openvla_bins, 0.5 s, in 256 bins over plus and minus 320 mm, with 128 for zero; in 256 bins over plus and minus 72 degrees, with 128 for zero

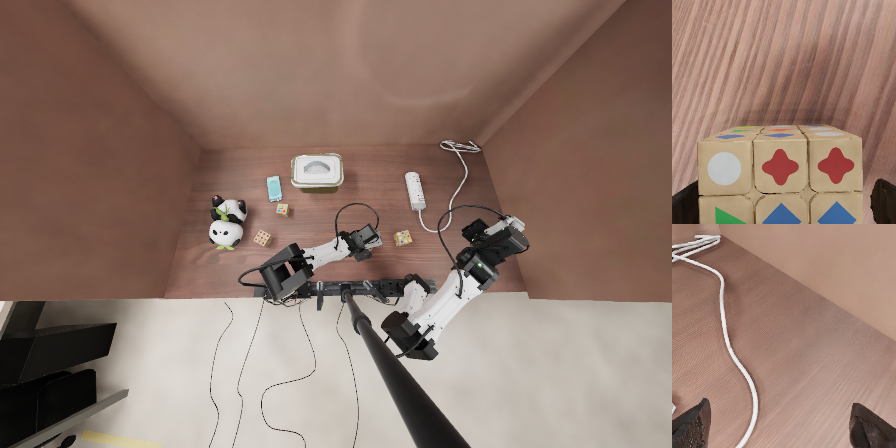R 506 14 633, 63 -40 66, 68 70 -22, 60. L 127 105 859, 38 16 91, 31 91 -29, 76. Camera 891, 0 -30 -95

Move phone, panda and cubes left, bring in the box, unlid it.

128 128 128 128 128 128 158 128 128 130 128 128 128 181
